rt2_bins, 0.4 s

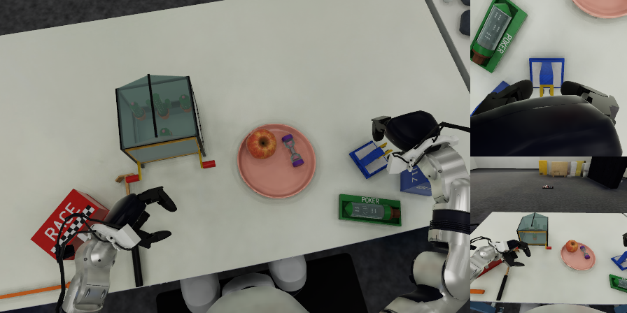R 338 -355 128, -1 5 -100, 95 32 1, 36, tips -20 61 131, -21 103 125, -47 35 52. L 267 132 126, -26 -77 -58, 95 -33 1, 39, tips 21 60 133, 18 102 131, 49 36 55. Camera 181 6 755, 30 -5 -95, -18 -98 0

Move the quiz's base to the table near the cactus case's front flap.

0 128 128 119 128 127 129 144 128 128 128 128 128 128 128 128 128 128 128 128 128 128 128 139 128 128 128 128 128 128 128 128 128
